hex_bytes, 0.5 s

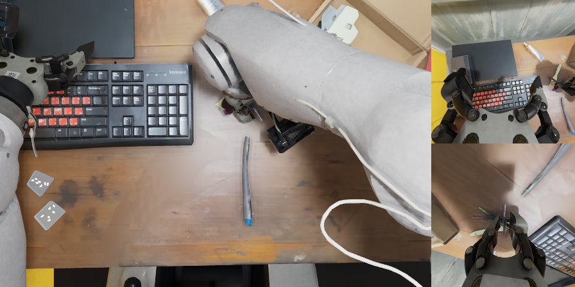R 57 826 82, 15 97 -21, -82 0 -58, 18. L -245 651 162, 15 61 78, 99 -3 -17, 121. Camera 858, -1 100 1, 100 1 0

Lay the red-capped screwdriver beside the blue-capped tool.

8018038128018027FFFFF800800800800800800000
